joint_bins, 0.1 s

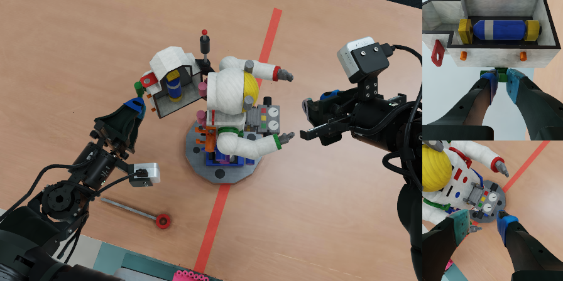R joints 43 47 -27 98 79 7 -73, 347 -111 308, 38 58 -72, 64 -72 -25, 25. L joints 20 -34 16 96 64 24 3, 306 160 210, 96 -27 0, 0 0 -100, 6. Camera 60 -38 912, 30 9 -95, 28 -96 0

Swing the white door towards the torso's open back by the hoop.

128 128 128 128 128 128 128 71 130 132 126 130 130 127 129 0
